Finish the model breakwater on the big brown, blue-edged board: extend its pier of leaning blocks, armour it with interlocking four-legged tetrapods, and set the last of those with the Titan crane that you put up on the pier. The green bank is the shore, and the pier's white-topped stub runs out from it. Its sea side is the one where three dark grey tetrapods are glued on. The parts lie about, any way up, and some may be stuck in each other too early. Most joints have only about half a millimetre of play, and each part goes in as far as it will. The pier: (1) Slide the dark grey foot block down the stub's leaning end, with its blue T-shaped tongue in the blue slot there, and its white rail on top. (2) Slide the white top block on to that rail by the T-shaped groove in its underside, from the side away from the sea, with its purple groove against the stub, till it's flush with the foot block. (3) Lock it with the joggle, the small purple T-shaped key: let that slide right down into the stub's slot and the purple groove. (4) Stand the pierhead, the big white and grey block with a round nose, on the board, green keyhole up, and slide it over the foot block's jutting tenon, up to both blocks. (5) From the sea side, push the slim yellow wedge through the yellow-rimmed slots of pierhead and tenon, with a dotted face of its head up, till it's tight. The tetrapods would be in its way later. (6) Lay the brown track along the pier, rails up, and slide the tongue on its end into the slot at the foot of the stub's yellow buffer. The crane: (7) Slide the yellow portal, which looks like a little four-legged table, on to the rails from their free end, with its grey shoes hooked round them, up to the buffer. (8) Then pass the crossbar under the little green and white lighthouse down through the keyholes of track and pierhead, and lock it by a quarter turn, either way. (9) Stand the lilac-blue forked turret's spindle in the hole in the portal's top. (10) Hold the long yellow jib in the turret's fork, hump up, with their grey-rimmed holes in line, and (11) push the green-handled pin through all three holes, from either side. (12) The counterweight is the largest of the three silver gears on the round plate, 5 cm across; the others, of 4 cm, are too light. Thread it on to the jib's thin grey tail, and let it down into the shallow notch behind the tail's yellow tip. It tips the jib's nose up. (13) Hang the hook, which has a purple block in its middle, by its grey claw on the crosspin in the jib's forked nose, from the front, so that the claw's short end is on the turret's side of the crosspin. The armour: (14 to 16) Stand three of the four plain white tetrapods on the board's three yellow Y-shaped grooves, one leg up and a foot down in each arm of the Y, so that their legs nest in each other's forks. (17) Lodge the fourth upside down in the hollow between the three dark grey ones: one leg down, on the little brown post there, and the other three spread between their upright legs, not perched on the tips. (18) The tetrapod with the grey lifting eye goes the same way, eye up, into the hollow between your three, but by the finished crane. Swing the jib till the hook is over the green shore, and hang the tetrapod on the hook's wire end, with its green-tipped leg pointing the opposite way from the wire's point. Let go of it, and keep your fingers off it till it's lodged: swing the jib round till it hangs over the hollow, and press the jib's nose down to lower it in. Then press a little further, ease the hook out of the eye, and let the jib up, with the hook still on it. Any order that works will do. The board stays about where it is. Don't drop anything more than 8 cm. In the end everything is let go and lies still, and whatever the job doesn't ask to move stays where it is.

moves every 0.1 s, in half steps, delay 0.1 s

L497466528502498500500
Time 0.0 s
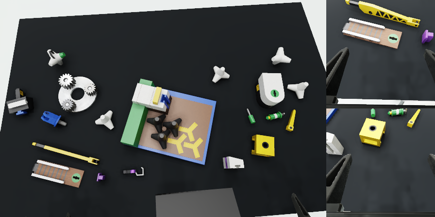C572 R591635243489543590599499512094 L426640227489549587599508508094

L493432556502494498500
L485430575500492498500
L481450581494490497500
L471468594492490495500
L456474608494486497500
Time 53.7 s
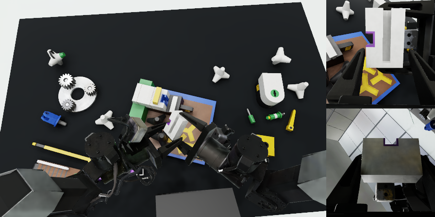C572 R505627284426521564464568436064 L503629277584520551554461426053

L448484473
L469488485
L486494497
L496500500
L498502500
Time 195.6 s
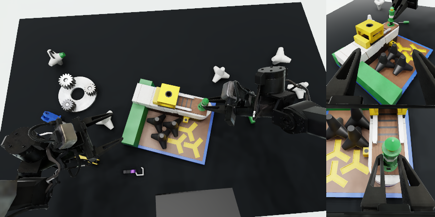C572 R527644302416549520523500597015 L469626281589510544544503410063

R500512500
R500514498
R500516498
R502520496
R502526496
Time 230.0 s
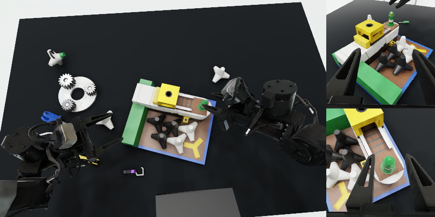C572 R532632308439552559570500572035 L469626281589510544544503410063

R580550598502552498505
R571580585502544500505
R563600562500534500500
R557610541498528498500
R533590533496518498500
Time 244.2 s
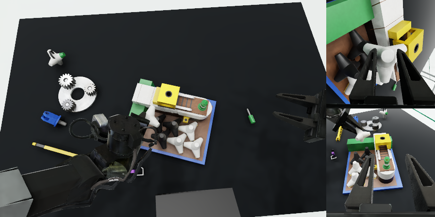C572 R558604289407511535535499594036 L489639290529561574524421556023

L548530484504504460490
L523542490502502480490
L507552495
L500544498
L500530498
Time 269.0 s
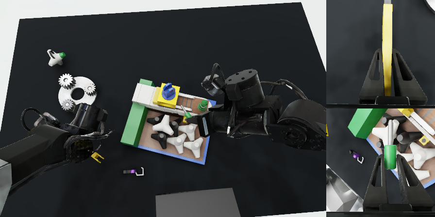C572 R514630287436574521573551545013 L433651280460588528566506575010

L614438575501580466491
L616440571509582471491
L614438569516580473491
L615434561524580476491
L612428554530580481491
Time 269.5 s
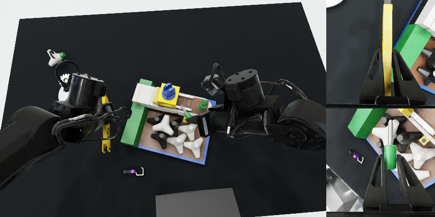C572 R514630287436574521573551545013 L462636297512588545598483507010

L606426544536578483491
L603426539542576484491
L596438529547574486491
L590450522551570487491
L575464513549560488491
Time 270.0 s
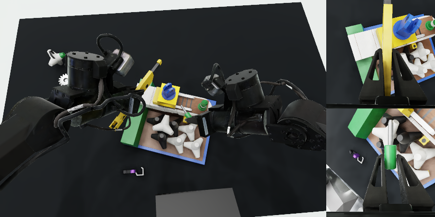C572 R514630287436574521573551545013 L489618305561561551571488430010

L562474506545550492491
L540498500531532495491
L524516500518518496491
L512526497508508499491
L502526500
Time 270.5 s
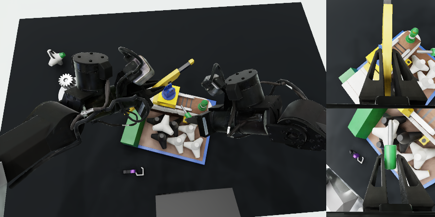C572 R514630287436574521573551545013 L498620305574549547553501415010

L500512500
hold
L500496500
L500496500
L500496500
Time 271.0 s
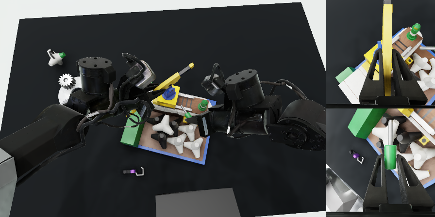C572 R514630287436574521573551545013 L498622305573549547553501415010

L500494502
L500494502
L500496500
hold
L500496500
L500494502
L500494502
hold
L502504500489504493491
L502510500477506486491
L497510506483504490491
L500518504486502495491
L502516502488502495491
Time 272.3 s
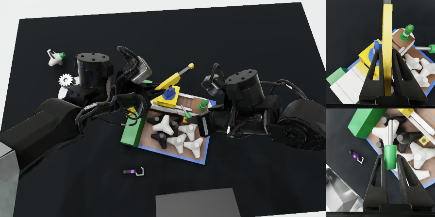C572 R514630287436574521573551545013 L498623305579548538549487414010

L500514504492500497491
L498514504
L498510504502500502491
L495508508506498505491
L498512504513494509491
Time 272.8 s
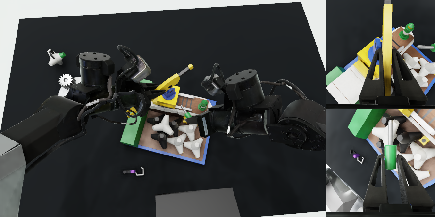C572 R514630287436574521573551545013 L498624306579548538549487414010

L500516498519494514491
L501518494515494511491
L500508496512496505491
L500504496506498503491
L500504496
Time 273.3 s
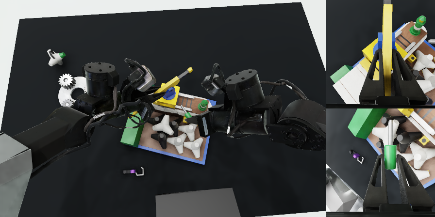C572 R514630287436574521573551545013 L498629306574549546553500415010

hold
hold
hold
hold
hold
hold
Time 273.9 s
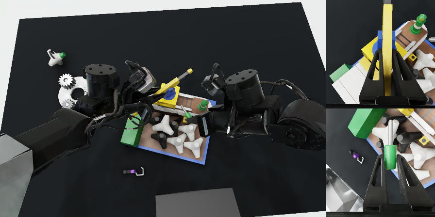C572 R514630287436574521573551545013 L498629306574549546553500415010

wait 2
R490500517
R483498533500498502490
R479500536
R483504535
R488504523
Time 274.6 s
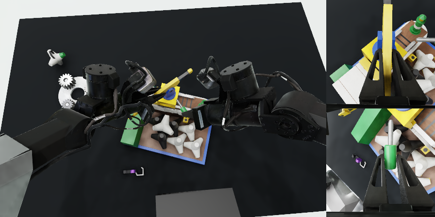C572 R510630292435573520572552546013 L498629306573549547553500415010

R492504517
R497504510
R499502506
R502500504
R502498504
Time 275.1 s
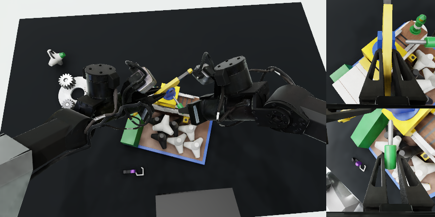C572 R509630294435573520572552546013 L498629306573549546553500415010

R502498504
R502500504
R502500504
R502500504
R502500504
R502498504
R504498504
R504500502
R502500502
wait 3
R499498506498498502490
R497498512
R497500514500500502490
R495502512
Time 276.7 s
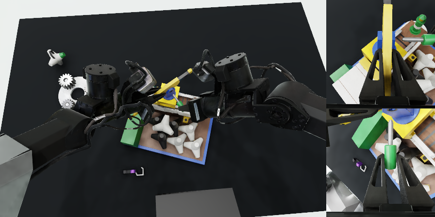C572 R509630295434572519571553546013 L498629306573549546553500415010

R497502512498500504490
R497500508
R500502504
hold
hold
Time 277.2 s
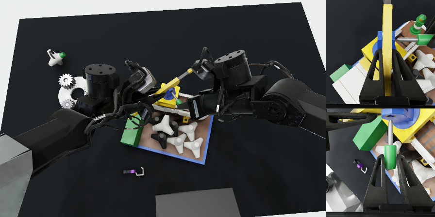C572 R508630297432572518570555546013 L498629306573549547553500415010

hold
R500500504
R497500506500504502490
R497500506
R497500506
R498502504
R497502506
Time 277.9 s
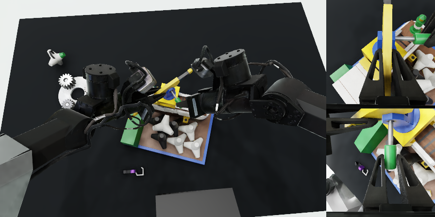C572 R507630298432571519570556545013 L498629306573549547553500415010

R495502508
R495500512
R493502513
R493502513
R493502511
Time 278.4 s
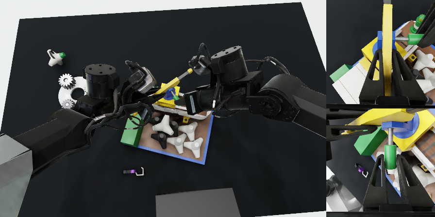C572 R506630300432571519570555545013 L498629306573550547554500416010

R493502513
R493500515
R493502513
R495502512
R495502510
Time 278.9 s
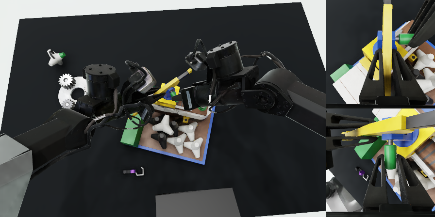C572 R504630302432571518570556544013 L498629306573550547554501416010

R495500512
R495502512
R495502512
R493502513
R493502515
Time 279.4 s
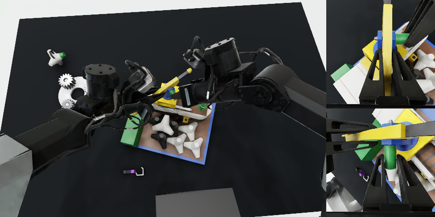C572 R503630303432572517570556544013 L497629306573550547554501416010

R500500500500500500490
hold
hold
hold
hold
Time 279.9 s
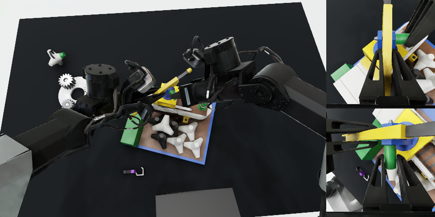C572 R503630303432572517570556544013 L497629306573550547554501416010

R498496502500500500527
R498494500500500500527
R500498498500500500520
R502502496
R502502496
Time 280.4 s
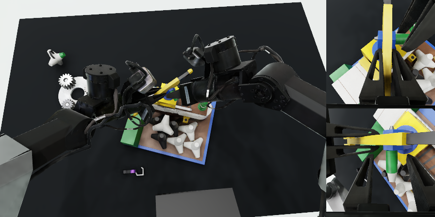C572 R503629304432571517570556544039 L498629306573550546553500415010

R502500496
R525476494
R549452492500500502500
R574440531512506521500
R588442568525512536500
